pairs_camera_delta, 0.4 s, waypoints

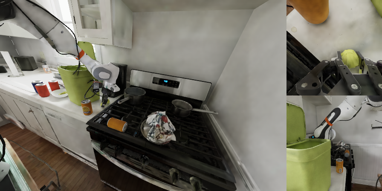R -343 77 719, -41 85 33, -41 -49 77, 36. Camera 438, 10 -89 -44

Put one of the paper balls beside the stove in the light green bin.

position x=+2 y=-135 z=-66 rotation rx=+3.3 ry=-3.7 rz=-7.0 grip=-36
